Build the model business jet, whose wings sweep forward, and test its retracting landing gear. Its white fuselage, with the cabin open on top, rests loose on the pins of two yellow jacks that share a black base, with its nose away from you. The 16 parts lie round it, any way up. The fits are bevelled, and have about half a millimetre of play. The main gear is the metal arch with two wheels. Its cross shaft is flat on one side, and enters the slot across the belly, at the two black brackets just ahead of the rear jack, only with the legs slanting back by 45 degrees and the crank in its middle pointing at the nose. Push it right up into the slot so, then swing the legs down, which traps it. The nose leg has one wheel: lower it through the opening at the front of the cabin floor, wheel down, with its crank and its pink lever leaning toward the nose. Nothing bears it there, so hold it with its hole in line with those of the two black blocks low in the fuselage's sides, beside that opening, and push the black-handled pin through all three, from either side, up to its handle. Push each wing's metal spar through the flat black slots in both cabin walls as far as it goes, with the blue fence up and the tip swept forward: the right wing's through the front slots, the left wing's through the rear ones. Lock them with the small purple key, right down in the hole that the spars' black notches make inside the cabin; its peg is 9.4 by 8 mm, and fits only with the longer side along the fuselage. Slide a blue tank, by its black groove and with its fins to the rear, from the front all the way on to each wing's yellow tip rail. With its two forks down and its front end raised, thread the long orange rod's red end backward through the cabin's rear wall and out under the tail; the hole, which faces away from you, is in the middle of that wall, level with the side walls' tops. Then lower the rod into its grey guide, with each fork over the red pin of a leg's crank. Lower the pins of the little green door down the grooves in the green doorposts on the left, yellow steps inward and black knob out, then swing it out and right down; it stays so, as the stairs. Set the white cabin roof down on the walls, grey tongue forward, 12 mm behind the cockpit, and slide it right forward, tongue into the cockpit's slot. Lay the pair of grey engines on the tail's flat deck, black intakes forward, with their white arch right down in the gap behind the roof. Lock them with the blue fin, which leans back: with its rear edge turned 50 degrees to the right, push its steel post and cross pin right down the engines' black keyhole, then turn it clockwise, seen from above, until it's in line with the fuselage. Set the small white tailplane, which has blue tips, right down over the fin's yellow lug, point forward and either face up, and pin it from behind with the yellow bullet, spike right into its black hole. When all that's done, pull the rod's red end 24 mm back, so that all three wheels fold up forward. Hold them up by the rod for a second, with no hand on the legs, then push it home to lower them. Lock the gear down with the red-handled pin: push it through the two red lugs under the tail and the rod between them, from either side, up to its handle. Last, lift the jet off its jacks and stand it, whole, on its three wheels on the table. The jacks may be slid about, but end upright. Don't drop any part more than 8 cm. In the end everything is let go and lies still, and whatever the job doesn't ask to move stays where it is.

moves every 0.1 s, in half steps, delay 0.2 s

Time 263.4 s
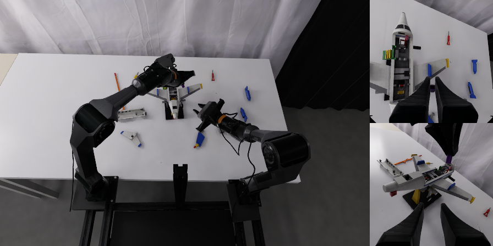C560 R517689375436535568565480573026 L499675401538577551588453505007

R502460501480514544500 L534456479482514453494
R502460501480514544500 L533456482482514453494
R504460501480514544500 L533456482482514453494
R505460503480514544500 L532456478482514453494
